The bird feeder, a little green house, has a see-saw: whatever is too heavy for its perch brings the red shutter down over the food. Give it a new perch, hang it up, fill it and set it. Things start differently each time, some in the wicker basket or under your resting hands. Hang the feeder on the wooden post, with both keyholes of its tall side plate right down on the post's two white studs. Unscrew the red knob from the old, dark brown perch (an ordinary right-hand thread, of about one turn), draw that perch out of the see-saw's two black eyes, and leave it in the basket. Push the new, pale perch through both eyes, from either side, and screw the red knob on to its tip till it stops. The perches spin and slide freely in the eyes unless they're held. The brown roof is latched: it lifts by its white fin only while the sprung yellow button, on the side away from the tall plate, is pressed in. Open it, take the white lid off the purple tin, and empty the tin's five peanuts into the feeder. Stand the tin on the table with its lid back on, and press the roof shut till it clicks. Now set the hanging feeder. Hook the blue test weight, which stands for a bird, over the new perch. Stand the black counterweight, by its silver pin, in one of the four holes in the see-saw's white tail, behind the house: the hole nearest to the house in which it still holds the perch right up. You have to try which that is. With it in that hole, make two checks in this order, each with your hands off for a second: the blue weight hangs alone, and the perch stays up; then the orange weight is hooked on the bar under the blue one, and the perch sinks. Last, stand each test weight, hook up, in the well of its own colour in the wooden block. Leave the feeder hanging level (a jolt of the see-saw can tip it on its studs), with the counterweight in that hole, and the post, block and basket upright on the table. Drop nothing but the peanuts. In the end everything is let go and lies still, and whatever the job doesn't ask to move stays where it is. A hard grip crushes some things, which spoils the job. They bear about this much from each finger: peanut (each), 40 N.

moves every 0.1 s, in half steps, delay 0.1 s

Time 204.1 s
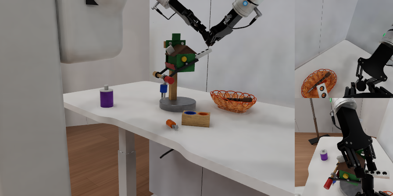C514 R550508472456568559575492565008e557451379 L547498475569564467479475406035e439453518

L510510492
L508508492
L508508492
L508508494
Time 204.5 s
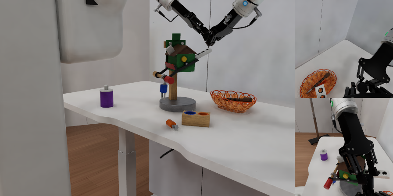C514 R550508472456568559575492565008e557451379 L549500474570564467479475406035e441454517

L508508494
L506504494
L502502494500502500464
L500502496500502500464
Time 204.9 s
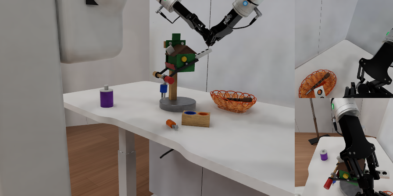C514 R550508472456568559575492565008e557451379 L550500473569564467478475406024e442454517

L500502498500500500476
L500502498500500500477
L500502498500500500477
hold
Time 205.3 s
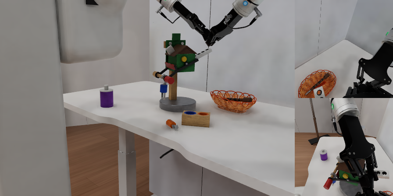C514 R550508472456568559575492565008e557451379 L550500473569564467478475406024e442454517

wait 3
R500500500500500500516
R500500500500500500516
R500500500500500500513
hold
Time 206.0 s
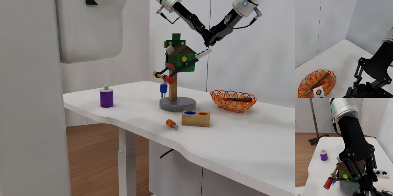C514 R550508472456568559575492565021e557451378 L550501473569564467478475406024e442454517

hold
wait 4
R514480482
R526460464
R526462470
